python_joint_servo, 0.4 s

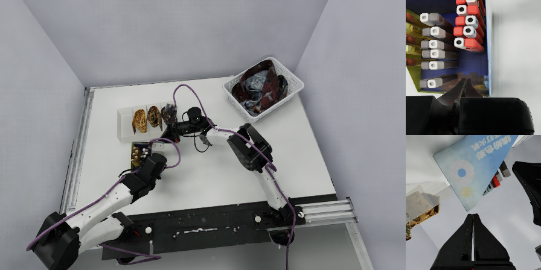R joints 38 131 84 38 -53 22, 351 153 112, -4 99 -11, -87 2 50, 0. L joints -43 63 31 -18 -33 -18, 243 192 79, 76 3 -65, -13 -97 -20, 0. Camera -128 -1 987, 48 -3 -87, -9 -100 -2
right.servo_j([0.667, 2.291, 1.462, 0.656, -0.933, 0.382])
right.gripper.move(0.000)
left.servo_j([-0.754, 1.104, 0.535, -0.312, -0.568, -0.319])
left.gripper.move(0.000)

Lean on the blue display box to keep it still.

right.servo_j([0.669, 2.298, 1.469, 0.673, -0.936, 0.386])
left.servo_j([-0.731, 1.200, 0.513, -0.203, -0.560, -0.289])
